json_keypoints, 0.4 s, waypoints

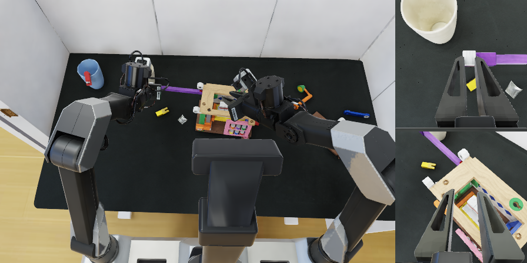R 388 -39 240, 63 56 -53, 63 -77 -7, 27. L 480 211 148, 70 -9 -71, -12 -99 1, 14. Camera -30 40 968, 39 1 -92, 1 -100 -1
{"right": {"points": [312.6, -106.9, 304.4, 373.4, -21.1, 241.9, 403.0, -57.6, 238.5]}, "left": {"points": [396.0, 221.8, 233.6, 477.8, 194.3, 148.5, 481.7, 227.7, 148.2]}}

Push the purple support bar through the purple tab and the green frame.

{"right": {"points": [312.5, -106.9, 304.3, 373.3, -21.1, 241.9, 403.0, -57.6, 238.5]}, "left": {"points": [393.0, 195.9, 233.9, 475.4, 174.4, 148.7, 477.8, 194.3, 148.5]}}
